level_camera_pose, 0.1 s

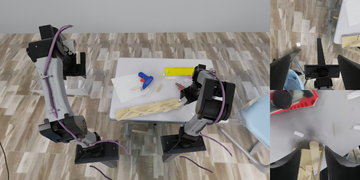R 278 822 424, 1 100 3, 39 3 -92, 43. L -288 546 414, -5 89 45, 100 1 8, 87. Camera 863, -2 85 52, 100 3 0
R570705356501600503539503408043 L428637354495589545600501508087

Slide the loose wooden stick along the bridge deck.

R569707356501600500539500408044
